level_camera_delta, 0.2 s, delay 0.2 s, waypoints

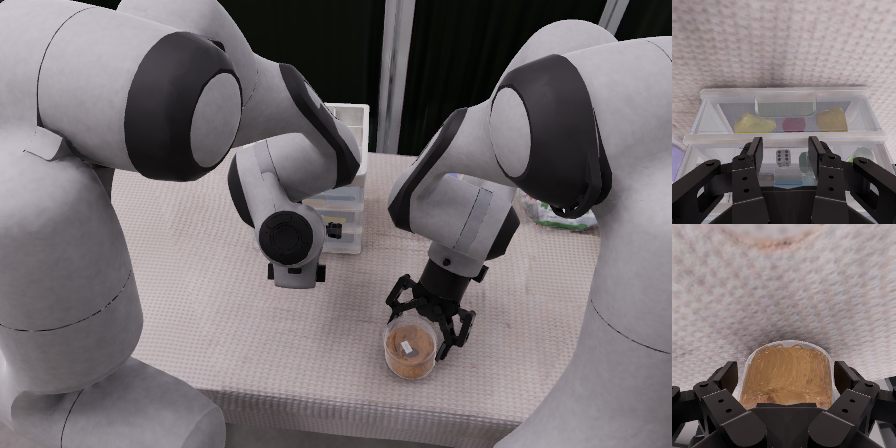R 143 889 483, -33 82 -47, 81 -1 -58, 85. L -48 820 679, 3 74 67, -100 0 5, 41. Camera 911, 1 77 64, 100 -1 0

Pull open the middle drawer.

R501499500501500500501 L499503508500500500512
